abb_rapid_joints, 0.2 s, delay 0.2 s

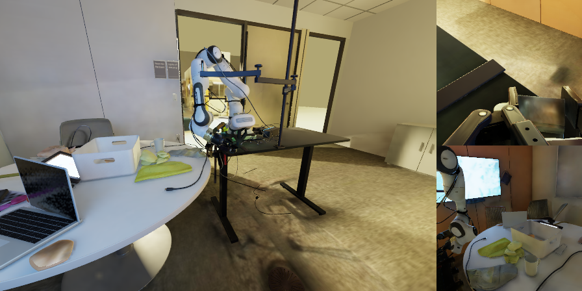R joints 10 38 21 -142 56 126 17, 132 318 117, -75 51 -43, 61 78 -13, 45. Camera 519 1218 445, -28 -91 -30, -96 29 0
MoveAbsJ [10.0,38.2,20.9,-141.9,55.8,126.3,17.4], vmax, fine, tool0;
g_MoveTo 45.3;

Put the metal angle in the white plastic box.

MoveAbsJ [8.9,36.0,19.5,-141.6,53.5,124.5,17.3], vmax, fine, tool0;
g_MoveTo 5.1;
